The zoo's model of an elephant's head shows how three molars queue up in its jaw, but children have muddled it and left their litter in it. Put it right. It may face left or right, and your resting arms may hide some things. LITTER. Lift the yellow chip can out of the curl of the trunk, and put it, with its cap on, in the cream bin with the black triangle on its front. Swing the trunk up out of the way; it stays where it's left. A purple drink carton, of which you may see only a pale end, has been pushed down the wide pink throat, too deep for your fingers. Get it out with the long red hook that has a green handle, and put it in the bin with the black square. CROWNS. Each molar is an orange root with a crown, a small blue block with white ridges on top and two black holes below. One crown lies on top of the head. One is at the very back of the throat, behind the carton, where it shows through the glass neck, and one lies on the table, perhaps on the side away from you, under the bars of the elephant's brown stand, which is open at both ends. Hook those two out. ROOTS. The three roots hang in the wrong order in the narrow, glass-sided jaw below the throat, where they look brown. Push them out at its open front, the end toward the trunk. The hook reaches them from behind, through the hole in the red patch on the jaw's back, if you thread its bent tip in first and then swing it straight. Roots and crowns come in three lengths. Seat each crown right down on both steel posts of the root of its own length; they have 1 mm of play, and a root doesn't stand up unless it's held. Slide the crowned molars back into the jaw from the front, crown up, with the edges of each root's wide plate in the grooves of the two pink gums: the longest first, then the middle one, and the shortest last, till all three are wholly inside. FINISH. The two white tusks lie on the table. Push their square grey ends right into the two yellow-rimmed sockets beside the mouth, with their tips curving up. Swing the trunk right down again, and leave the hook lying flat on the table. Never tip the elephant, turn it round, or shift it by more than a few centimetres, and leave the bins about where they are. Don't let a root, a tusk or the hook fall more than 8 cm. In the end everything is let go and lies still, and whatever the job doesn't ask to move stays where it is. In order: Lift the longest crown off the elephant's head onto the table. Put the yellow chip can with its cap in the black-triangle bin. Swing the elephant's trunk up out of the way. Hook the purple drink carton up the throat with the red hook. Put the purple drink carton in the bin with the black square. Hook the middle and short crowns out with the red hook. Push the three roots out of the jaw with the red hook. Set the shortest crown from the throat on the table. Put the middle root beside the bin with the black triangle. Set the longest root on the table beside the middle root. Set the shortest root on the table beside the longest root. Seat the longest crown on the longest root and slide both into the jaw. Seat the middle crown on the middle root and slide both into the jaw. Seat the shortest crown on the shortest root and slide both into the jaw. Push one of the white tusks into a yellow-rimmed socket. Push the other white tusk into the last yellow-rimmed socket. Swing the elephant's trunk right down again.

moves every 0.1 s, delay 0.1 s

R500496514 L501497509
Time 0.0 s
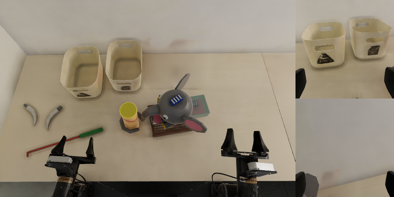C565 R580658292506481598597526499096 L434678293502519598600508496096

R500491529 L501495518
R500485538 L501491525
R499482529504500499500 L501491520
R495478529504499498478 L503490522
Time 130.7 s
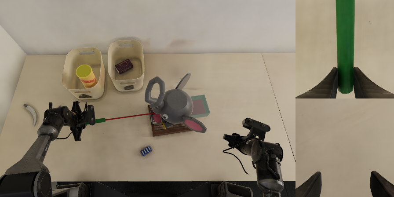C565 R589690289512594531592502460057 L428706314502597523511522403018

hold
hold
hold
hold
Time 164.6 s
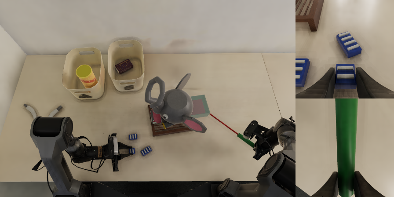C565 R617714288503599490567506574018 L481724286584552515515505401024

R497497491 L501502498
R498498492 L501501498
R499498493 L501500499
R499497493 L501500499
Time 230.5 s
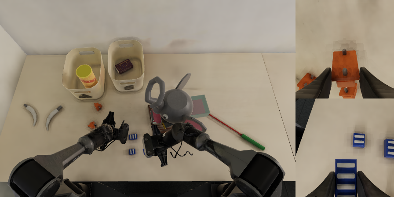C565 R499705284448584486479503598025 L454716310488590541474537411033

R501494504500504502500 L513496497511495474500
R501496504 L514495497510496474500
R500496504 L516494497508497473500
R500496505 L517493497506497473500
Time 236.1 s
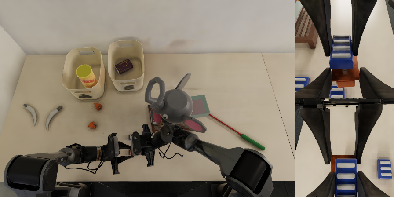C565 R487705285444582490486503599025 L483710282582556516516505401033

R499503499 L501498500
R500503498 L502498499500500499490
R500502498 L502498499500500499504
R500502498 L502498499
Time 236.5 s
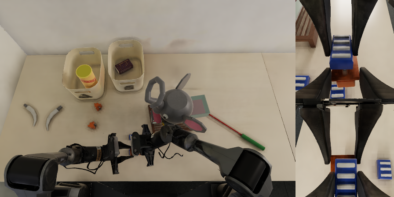C565 R487705285444583490486502599025 L482710282581556516516505401033

R500502499 L502498499
R500502498 L502498499500500499490
R499503497 L502498499
R498503496 L502498499500500499504
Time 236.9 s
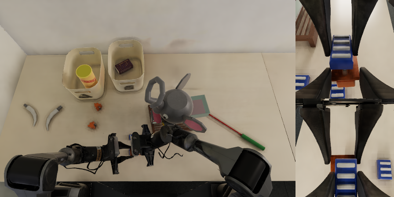C565 R487706285445583490485502599025 L482710282581556516516505401033

R498503495 L502497499
R499504497
R500505498
R500507498
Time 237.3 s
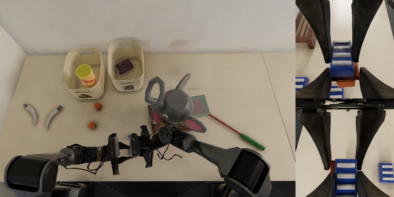C565 R486706284444582490485502599025 L483710282581556515515505401033

R501510497
R501511497
R502512497 L500498501
R503512497 L501498501
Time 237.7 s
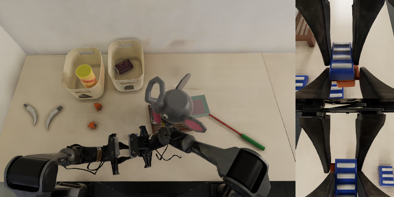C565 R484706284443581491485501599025 L483710282581557516515505401033

R504511497 L502497501
R505511497498500497500 L502497500
R506511497498500497500 L502497500
R506511497498500497500 L502497500
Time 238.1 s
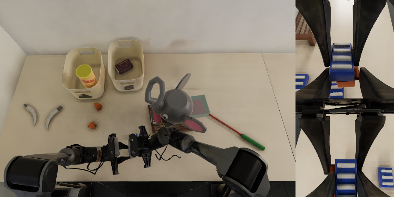C565 R484706285442581491485501599025 L482710282581557516516505401033

R506511497498500497500 L502497500
R506511497498500497500 L502497500
R506511497498500497500 L502498500
R506508497498500497500 L501498500500501498490
R507505497499500497500 L501498500500501498504
R508504497498500497500 L501498500
R509504496498500497500
R510505496498499497500 L501500500500501500490
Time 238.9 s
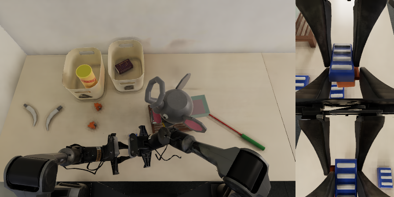C565 R484705285442581491486501599025 L483710282581556516516505401033

R510506496498499497500
R511507496498500497500 L500502500500500501504
R512509496498500497500 L499502500
R513510495498500496500 L499503500
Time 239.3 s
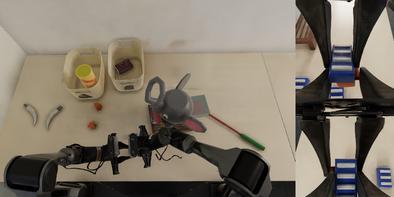C565 R484705284442581491486500599025 L483709282582555516516505401033

R512513495498499496500 L499503501
R511515495498499496500 L498503501
R511517495498499496500 L498503501
R511519495498500496500 L498503501
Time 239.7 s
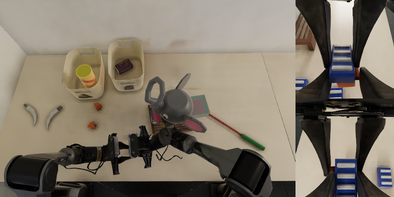C565 R484705284441581491485500599025 L483709282582555515515505401033

R511518495497500496500 L498502501
R511518496497500496500 L498502501
R512517496497500495500
R512516495497500495500
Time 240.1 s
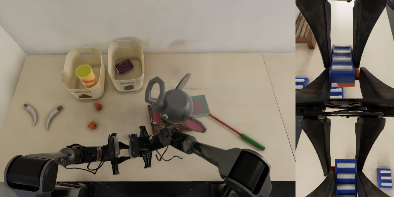C565 R484705284441580492485499599025 L483710282582555515515505401033

R512516495497500495500
R512516495497500495500
R512516496497500495500
R512516495497500495500
R513513495497500495500
R514510496497500495500
R514509495497500495500
R514508495497500495500
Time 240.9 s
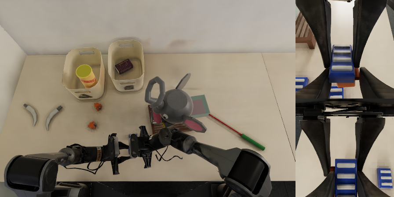C565 R484705284441580492486500599025 L483710282582555515515505401033

R515507495498499495500
R516508495498499496500
R516509494498498496500
R517510494498499496500 L499502499
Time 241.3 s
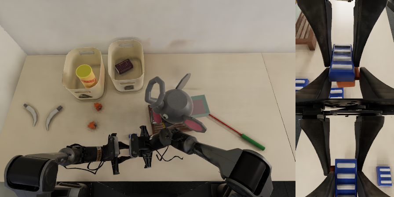C565 R485705284441580493487500599025 L483709282582554516515505401033

R518511494497499496500 L499502500
R517514494497499496500 L499503500
R516517495497499496500 L498503500
R516519495497499495500 L498503500
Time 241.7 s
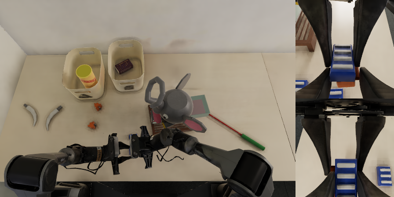C565 R485705284440580492486499599025 L484709282583554515515505401033

R516521495497500495500 L498503500
R516520495497500495500 L499502500
R516519495497500494500
R516518495497499494500
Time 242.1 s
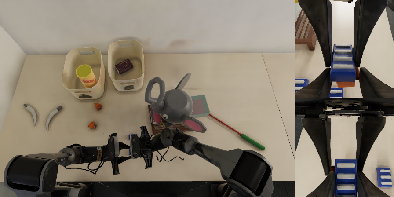C565 R485705284439579493486499599025 L483709282582555515515505401033

R517518494497500494500
R517518494497499494500
R517518495497499494500
R516517494497499494500 L499500500500500500490
R517518495497499494500
R515514496497500494500 L500500500500500500504
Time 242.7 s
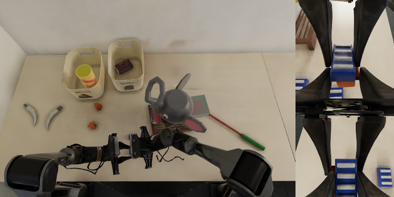C565 R485705284439579493486499599025 L483709282582555515515505401033

R513511496497499494500
R512508497497499494500
R510504498497498494500
R511502499497498495500
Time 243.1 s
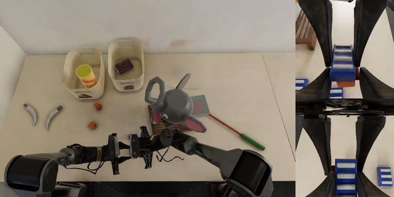C565 R485705284441580492486499599025 L483709282582555515515505401033

R511499499498499496500
R511500499498499497500
R510501499498499497500
R510501499498499497500
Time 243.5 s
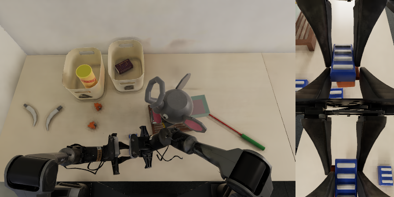C565 R485705284442581491485500599025 L484709282583554515515505401033

R510501499498499497500
R510501499498500498500 L499502500
R510501499 L499502500
R509502499 L499502500
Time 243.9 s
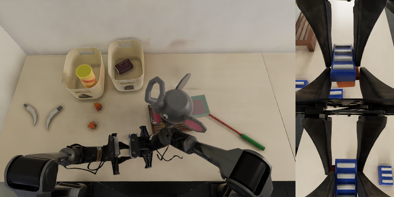C565 R485705284443581491485501599025 L484709282583554515515505401033

R507502499
R501498499 L500501500500500501490
R500498499
L499501500500500500504
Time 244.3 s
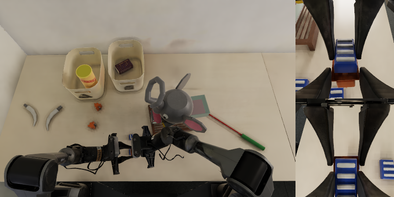C565 R488706284445583490485502599025 L483709282582555516515505401033

R499498500
R498498500
R498498501
R498498501
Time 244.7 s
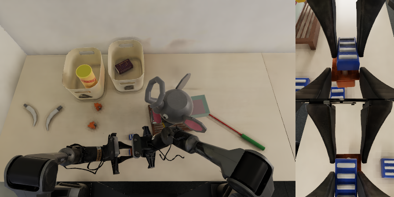C565 R488706284445583489485503599025 L483709282582555516516506401033

R498498501
R498498500
R498498501
R498499501
R498499500
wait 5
R498499502
R497499503
R497499503
R497500502
